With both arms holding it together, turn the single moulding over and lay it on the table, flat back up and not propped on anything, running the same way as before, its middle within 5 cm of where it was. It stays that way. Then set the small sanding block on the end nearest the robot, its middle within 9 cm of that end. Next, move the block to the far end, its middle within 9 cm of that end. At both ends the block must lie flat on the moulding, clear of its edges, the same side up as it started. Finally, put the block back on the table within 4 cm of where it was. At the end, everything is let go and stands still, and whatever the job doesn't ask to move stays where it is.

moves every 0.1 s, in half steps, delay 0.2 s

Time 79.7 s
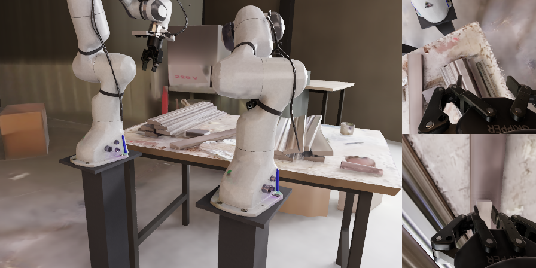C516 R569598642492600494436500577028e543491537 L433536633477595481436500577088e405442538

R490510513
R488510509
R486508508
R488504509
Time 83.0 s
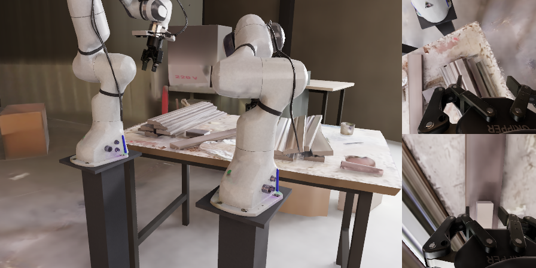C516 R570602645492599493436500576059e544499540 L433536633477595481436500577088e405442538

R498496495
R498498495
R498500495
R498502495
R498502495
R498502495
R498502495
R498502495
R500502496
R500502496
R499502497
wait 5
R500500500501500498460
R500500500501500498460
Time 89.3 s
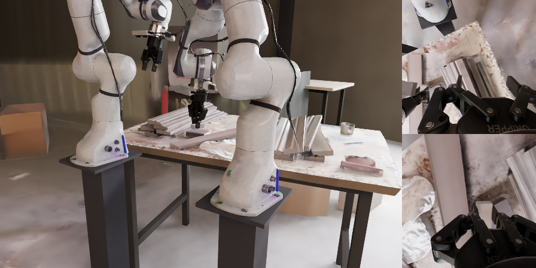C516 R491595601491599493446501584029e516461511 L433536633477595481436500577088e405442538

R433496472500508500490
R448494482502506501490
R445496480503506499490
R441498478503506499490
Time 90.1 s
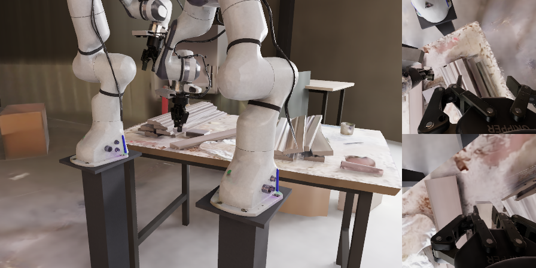C516 R471597590491599494448501586029e510460506 L433536633477595481436500577088e405442538

R451518489502508501490
R455520491503508499490
R466518499503506499490
R478524511
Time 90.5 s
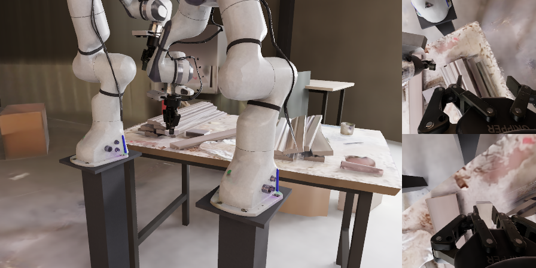C516 R463598584491599494449501586029e508460505 L433536633477595481436500577088e405442538

R491530520
R498528524
R500530525
R499530527
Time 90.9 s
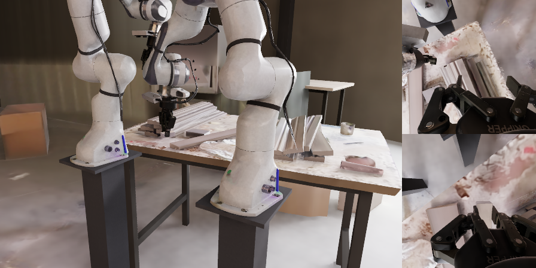C516 R459600582491599495450500586029e506460504 L433536633477595481436500577088e405442538

R497528526
R495528525
R494526527
R494524527
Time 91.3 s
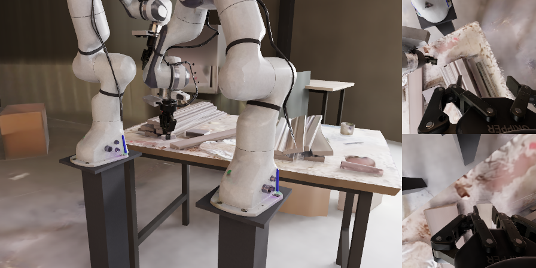C516 R460603582492600495450501587029e505462505 L433536633477595481436500577088e405442538

R494522527
R493516528
R493512528
R493510528
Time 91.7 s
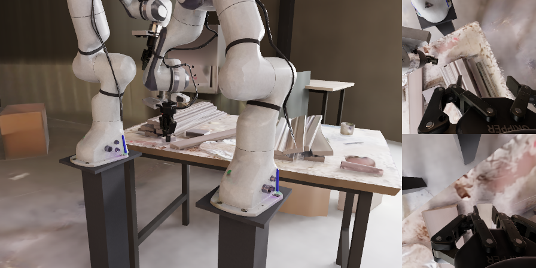C516 R460605582493600495450501586029e504463506 L433536633477595481436500577088e405442538

R493510528
R493510528
R492508526
R493508521
R492506514
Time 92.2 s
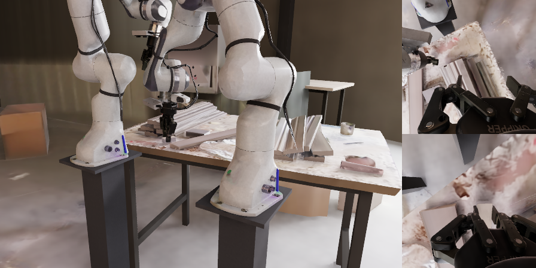C516 R460606583492600495450500587029e504463507 L433536633477595481436500577088e405442538

R494504503
R497500498
R498496495
R501496494
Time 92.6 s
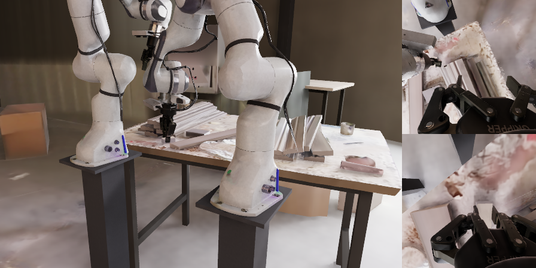C516 R459607586491600496452499588029e503465509 L433536633477595481436500577088e405442538

R503496495
R503496495
R503496495
R503496495
R503496495
R505496496
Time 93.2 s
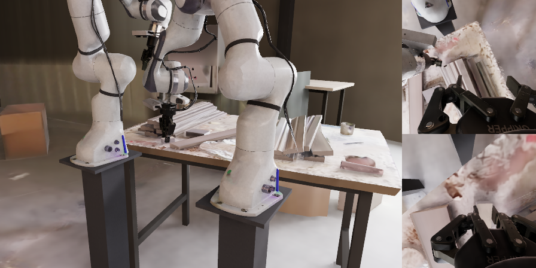C516 R459607586491600496452500588029e503465509 L433536633477595481436500577088e405442538

R505496496498500499520
R504496498498500499520
R504496498500500500520
R503496502500500500514
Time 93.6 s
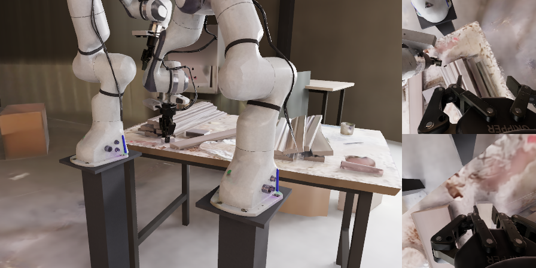C516 R459607585491599495451500587032e503465509 L433536633477595481436500577088e405442538

R503496502
R503496502
hold
hold
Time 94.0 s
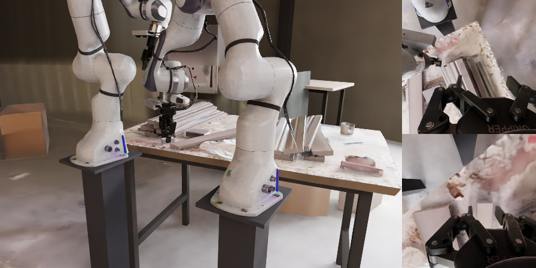C516 R459607585491599494451501587049e503465509 L433536633477595481436500577088e405442538

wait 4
R500490500
R500478500
R500452500
R500430500
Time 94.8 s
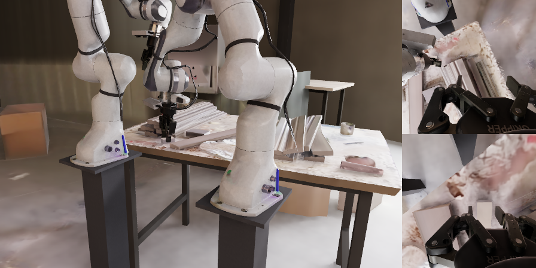C516 R459606585491599494451501587049e504465508 L433536633477595481436500577088e405442538

R501402498503500499539
R504384498503500499539
R505388496502500497538
R508398493503502495525
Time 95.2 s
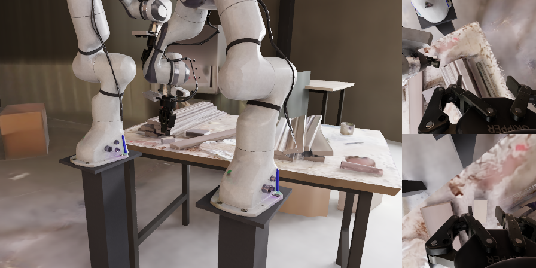C516 R458597586489599494451500587056e507461505 L433536633477595481436500577088e405442538

R508436493504502493512
R508472493502504492500
R507498495502504492500
R508512498502504492500
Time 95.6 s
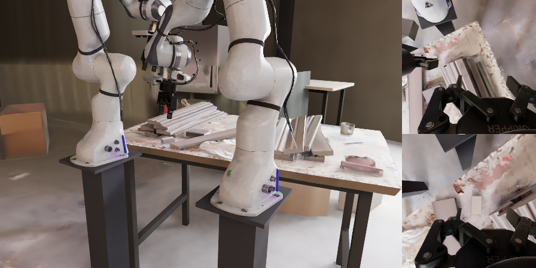C516 R458581586487599494450499587087e512455499 L433536633477595481436500577088e405442538

R507512499503504490500
R505510503505504491500
R502508505504502493500
R499506506
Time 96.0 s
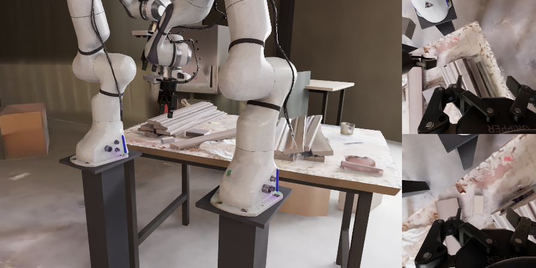C516 R459581584489599493451501587087e512454498 L433536633477595481436500577088e405442538

R500506509
R501506507
R501506507
R500504504
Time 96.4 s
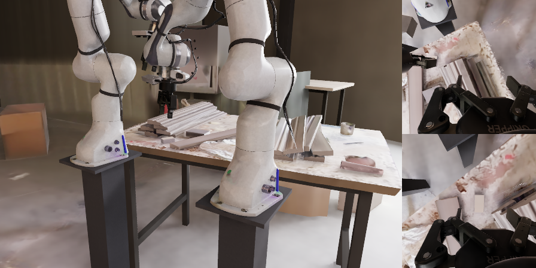C516 R459581584491599494451501587087e512454498 L433536633477595481436500577088e405442538

hold
hold
hold
hold
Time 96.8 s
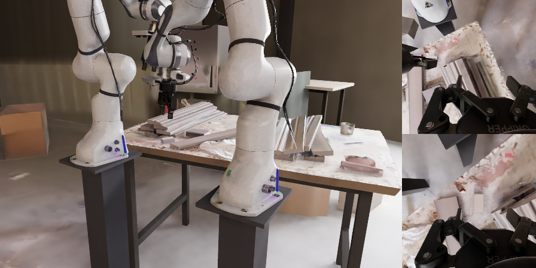C516 R459582585491599495451500587087e511454498 L433536633477595481436500577088e405442538

hold
hold
hold
hold
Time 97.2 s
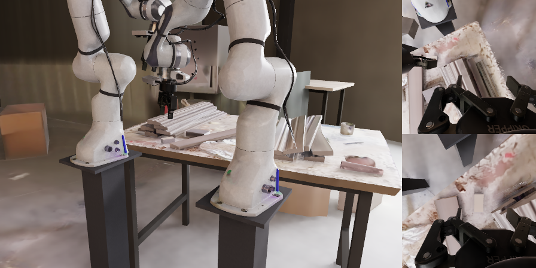C516 R459582585491599495451500587087e511454498 L433536633477595481436500577088e405442538

hold
hold
hold
hold
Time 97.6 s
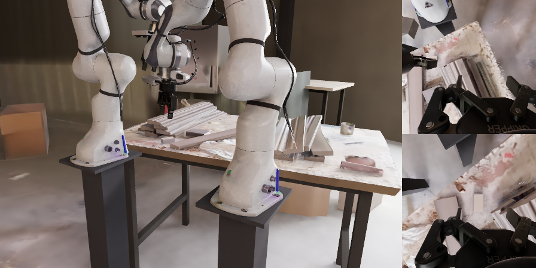C516 R459582585491599495451500587087e511454498 L433536633477595481436500577088e405442538

hold
hold
hold
hold
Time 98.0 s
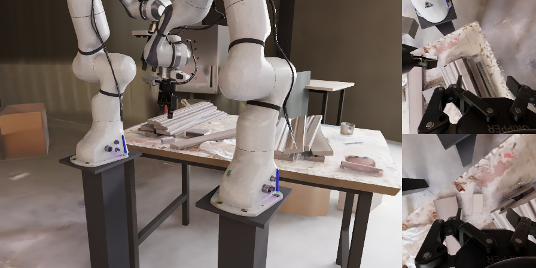C516 R459582585491599495451500587087e511454498 L433536633477595481436500577088e405442538

done
